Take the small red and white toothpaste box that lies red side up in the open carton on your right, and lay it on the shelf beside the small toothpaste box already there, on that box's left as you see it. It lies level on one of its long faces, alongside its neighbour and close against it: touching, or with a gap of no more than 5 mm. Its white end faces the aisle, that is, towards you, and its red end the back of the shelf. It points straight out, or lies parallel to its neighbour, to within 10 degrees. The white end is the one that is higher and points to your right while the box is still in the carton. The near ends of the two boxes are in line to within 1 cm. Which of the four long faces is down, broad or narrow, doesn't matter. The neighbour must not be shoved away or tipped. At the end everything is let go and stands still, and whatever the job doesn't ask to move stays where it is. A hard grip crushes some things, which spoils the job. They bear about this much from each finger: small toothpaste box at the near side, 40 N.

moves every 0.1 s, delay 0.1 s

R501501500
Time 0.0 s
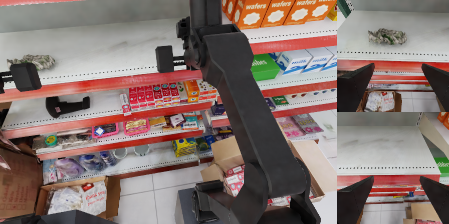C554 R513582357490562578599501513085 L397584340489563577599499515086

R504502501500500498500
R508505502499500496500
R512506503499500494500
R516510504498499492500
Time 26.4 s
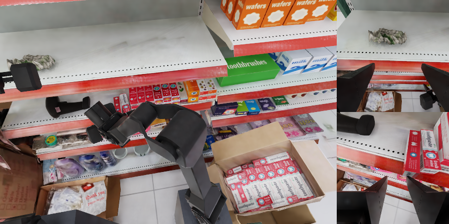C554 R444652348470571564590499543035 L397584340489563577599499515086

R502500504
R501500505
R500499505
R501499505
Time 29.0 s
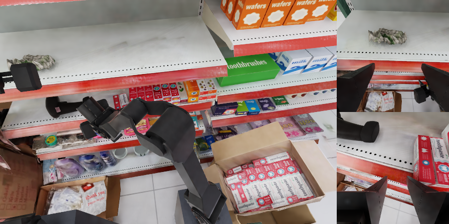C554 R437652352470571564590500543035 L397584340489563577599499515086

R505501502
R505499502
R504499502
R504500502
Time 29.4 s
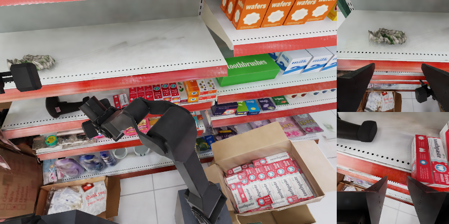C554 R439652353470571564590499543035 L397584340489563577599499515086

R503501501
hold
hold
hold
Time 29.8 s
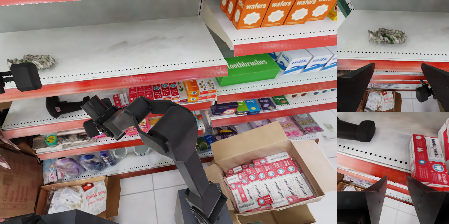C554 R440652353470571564590500543035 L397584340489563577599499515086

R502496494500498499500
R503492487500496500500
R505487478500494500500
R507484471500493500500
R507480467500492499500
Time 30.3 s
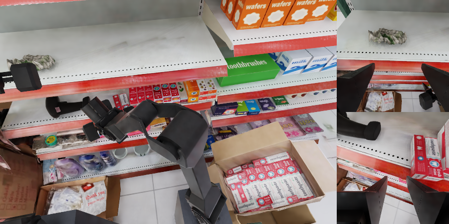C554 R441648347466571562588499548035 L397584340489563577599499515086

R508479465500491499500
R507482470500493500540
R505486476500494500540
R503493488500497500538
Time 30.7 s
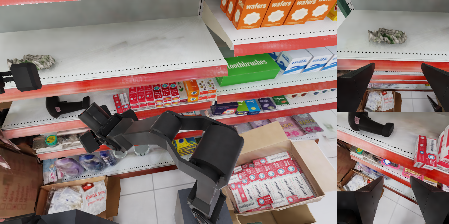C554 R443640334460571558582499557059 L397584340489563577599499515086

R501498496500499500516
hold
hold
hold
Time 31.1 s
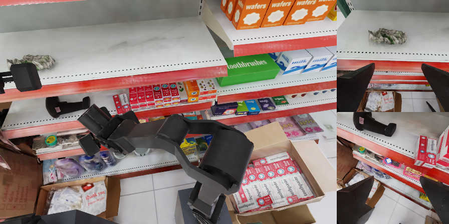C554 R444639332459571558581499559085 L397584340489563577599499515086

hold
hold
hold
hold
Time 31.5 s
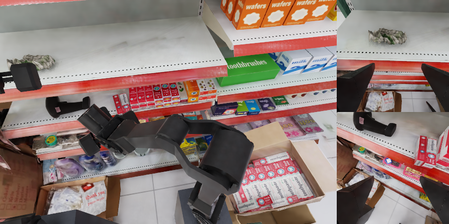C554 R444639332459571558581499559085 L397584340489563577599499515086

hold
hold
hold
hold
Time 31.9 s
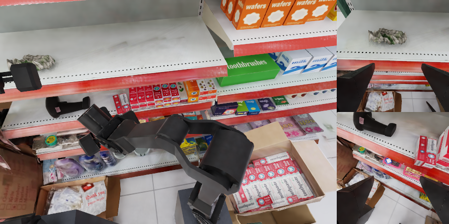C554 R444639332459571558581499559085 L397584340489563577599499515086

hold
hold
hold
hold
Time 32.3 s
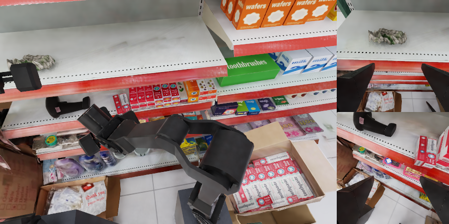C554 R444639332459571558581499559085 L397584340489563577599499515086

done
